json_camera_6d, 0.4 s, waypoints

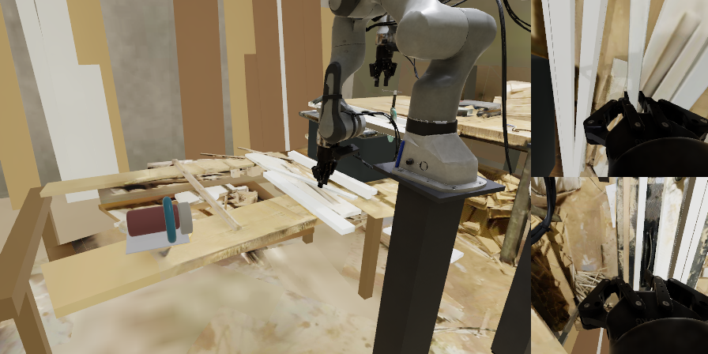R 536 -429 1561, 1 93 36, -92 15 -36, 50. L 230 27 1357, -4 91 42, -74 26 -63, 26. Camera 723, 0 -93 -37
{"right": {"position": [0.536, -0.429, 1.561], "rotation": [0.393, 0.323, -0.861, -0.920, 0.151, -0.363], "gripper": 0.050}, "left": {"position": [0.230, 0.027, 1.357], "rotation": [0.675, 0.332, -0.659, -0.737, 0.256, -0.625], "gripper": 0.026}}

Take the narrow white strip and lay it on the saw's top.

{"right": {"position": [0.504, -0.465, 1.530], "rotation": [-0.029, 0.362, -0.932, -1.000, 0.002, 0.031], "gripper": 0.050}, "left": {"position": [0.225, -0.086, 1.330], "rotation": [0.643, 0.341, -0.686, -0.765, 0.244, -0.596], "gripper": 0.000}}
